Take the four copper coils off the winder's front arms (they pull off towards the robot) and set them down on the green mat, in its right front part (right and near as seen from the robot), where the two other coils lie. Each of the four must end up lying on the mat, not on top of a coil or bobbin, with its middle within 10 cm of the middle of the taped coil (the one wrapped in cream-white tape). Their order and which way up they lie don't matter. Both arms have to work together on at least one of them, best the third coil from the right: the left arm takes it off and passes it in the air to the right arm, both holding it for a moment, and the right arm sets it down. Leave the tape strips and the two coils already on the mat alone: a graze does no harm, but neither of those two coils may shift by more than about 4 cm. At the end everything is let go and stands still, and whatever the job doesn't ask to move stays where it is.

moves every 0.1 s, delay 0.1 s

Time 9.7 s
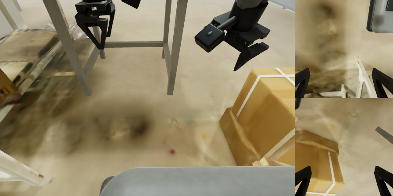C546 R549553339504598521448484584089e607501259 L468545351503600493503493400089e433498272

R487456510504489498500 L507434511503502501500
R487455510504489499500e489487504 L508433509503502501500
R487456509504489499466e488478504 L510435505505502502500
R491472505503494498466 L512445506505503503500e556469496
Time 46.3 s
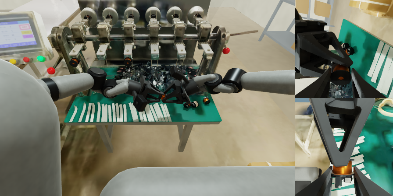C545 R512605352413550498497500600029e600535290 L512601350590543503459588475029e429544289

R501502500
R501502500
R501502500
R500502500
R501502500
R500502500
R500502500
R500502500
R500502500
R500502500
R500502499
R501502499
hold
L500500499500500499526
L500500500500500500526
L500500499500501500522
L501501498500501500505
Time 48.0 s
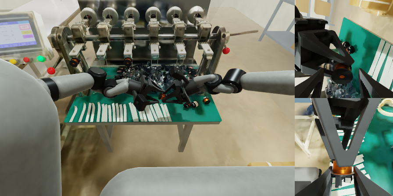C545 R512605352413550498498500600029e600535290 L512601351590543504460588475051e429544289

L500501498
L501501497
L501501497
R503500500 L495499497
R507500500 L490496497
R509500501 L487494496
R512501500 L486493496
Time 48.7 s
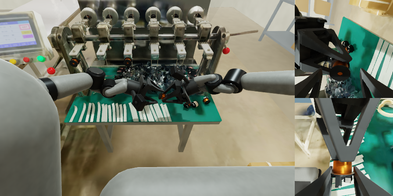C545 R513605352413549498497499600029e600535290 L510601351590543504459588475054e428544289

R510502500 L489493497
R509502500 L490492497
R510502500500501499490 L488492497
R512501501 L486491497500501501500
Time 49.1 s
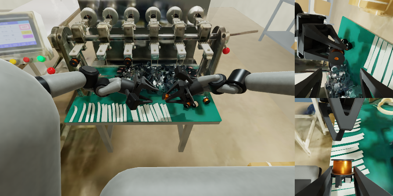C545 R516605352413550498497500600029e601535289 L505599351590543504459588475054e426542287

R513501501500501499490 L487490497
R511501500499501499490 L487492496501502501500
R512501500499503498490 L489494494502502503500
R514501501499505497490 L488493495503501505500
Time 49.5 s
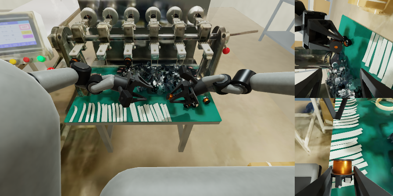C545 R521606352414551499499500600029e603534287 L500596351590544505458587475054e424538285

R515501502499505497490 L487492496503501507500
R514500502499506497490 L486495496502501507500
R513500502499506497490 L487495495502501507500
R510500502499504498490 L490497495502501505500
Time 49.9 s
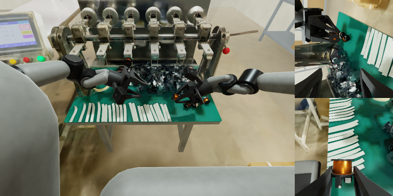C545 R526607353417555504506501600029e604532285 L495592351586551507452585479054e422533283

R511500503499505498490 L490496496502501505500
R512500502499506497490 L489496495502501506500
R514500502499506497490 L487495495503501507500
R514500503499505497490 L486495496503501507500
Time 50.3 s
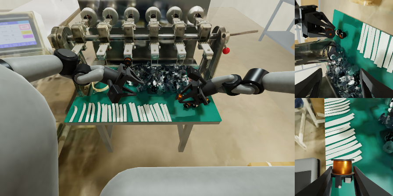C545 R531607353419558509512502599029e606529283 L490589350582556510446582482054e421529280

R514500502499505497490 L485496495502501507500
R511500501499505497490 L489497495502501506500
R512500501499505497490 L489497495502501506500
R513500502499505498490 L488497495502501507500
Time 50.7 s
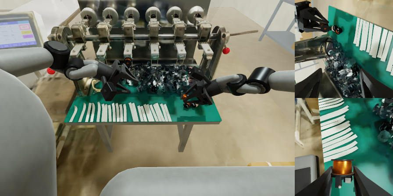C545 R536607354422562513518502598029e607527281 L485586350578561512441579484054e419524277

R514500502499506497490 L486496495502501507500
R514501502499506497490 L486495495503501507500
R513500502499505497490 L486496494502501507500
R511500502499505498490 L489498495501500506500
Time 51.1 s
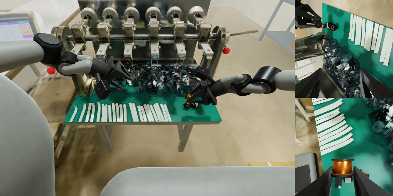C545 R541608355426565517525503597029e608525279 L480584349573567515434574487054e419520273

R511500501499505498490 L489497495502501506500
R512500501499505497490 L489496495502501506500
R514500502499506497490 L486496495502501507500
R514500502499506497490 L486496495502501507500
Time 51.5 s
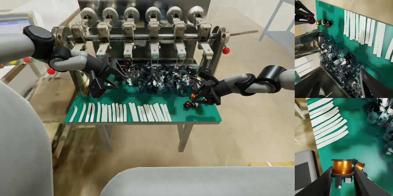C545 R545608355430568521531503595029e608524278 L476581349567572518429570489054e418517270

R514501501499506497490 L486496494502501507500
R511501501499505498490 L489497494502501506500
R511500501499505498490 L489497495502501507500
R513500501499505497490 L487498494502501507500
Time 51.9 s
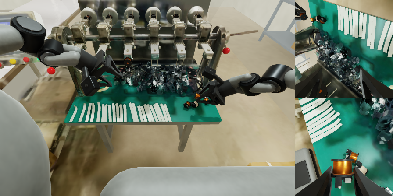C545 R550609356434571525538503592029e609522276 L471579349562576521424564491054e417513267

R515500501499505497490 L486496495502500507500
R515500502499506497490 L485496495502500507500
R514501502498506497490 L486495496502501507500
R510500501499504497490 L490497496501501506500
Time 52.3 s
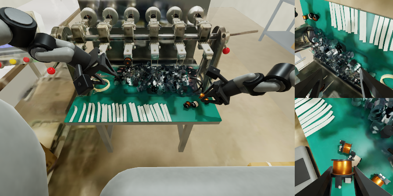C545 R556609357439574528544502590029e609521275 L466576348555580525419558492054e417511263

R510500501499505497490 L490497496502501506500
R513501501499506497490 L489497496502501507500
R514502501499506497490 L485496497502500508500
R515502501499506497490 L485496497502501508500
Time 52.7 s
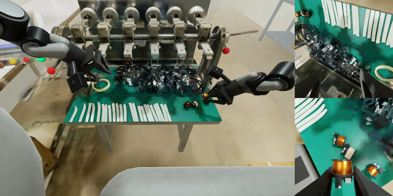C545 R560610357444577531550502586029e610520274 L461574348548583528415552494054e417508261

R514501501499506497490 L487497497502501507500
R513503502499506497490 L487497497502501507500
R511504502499505497490 L487496498503501508500
R510505501499505497490 L486496498502501508500
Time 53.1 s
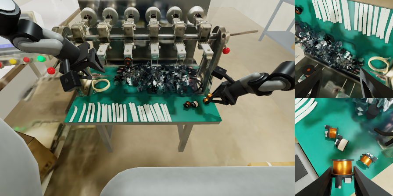C545 R565611358450579534556500583029e610519273 L456572349540586532410544495054e417507258

R510505501499505497490 L486496499502500508500
R510506501499505498490 L485496499502500508500
R506504501499503499490 L490498498502501505500
R504506500 L491498500502501504500
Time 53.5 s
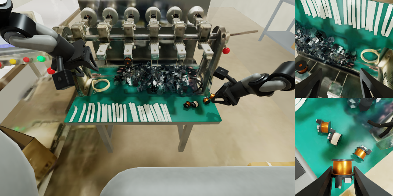C545 R568612358454581536561499579029e610520273 L450570349532588535407536496054e417505256

R503509501 L490498502501501505500
R503512501 L487496503502501506500
R500513500 L486496503502501507500
R500512500 L486497502502500507500
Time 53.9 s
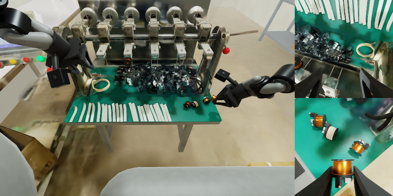C545 R571616358455582536562499578029e610521274 L446568351526589538405530497054e417505256

R501510501 L486497502502500506500
R499510501 L486498504502500506500
R497511502 L486498506502500507500
R497512502 L487498506502500507500
